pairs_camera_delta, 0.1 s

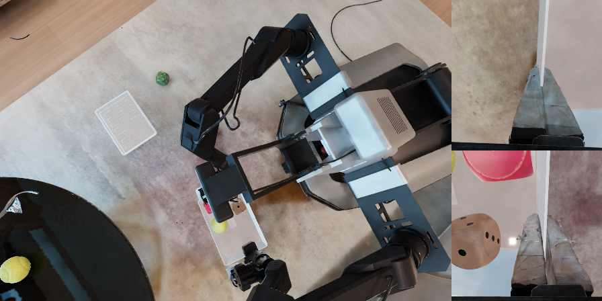R -13 156 1021, -18 38 91, -41 -87 28, 2. L 77 383 971, -27 19 95, -41 -91 7, 2. Camera 1159, 0 -20 -98

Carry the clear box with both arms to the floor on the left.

R: position x=+10 y=+31 z=+1 rotation rx=-0.4 ry=-0.1 rz=+0.1 grip=-2 | L: position x=+9 y=+31 z=-1 rotation rx=-0.8 ry=+0.1 rz=+0.2 grip=-2
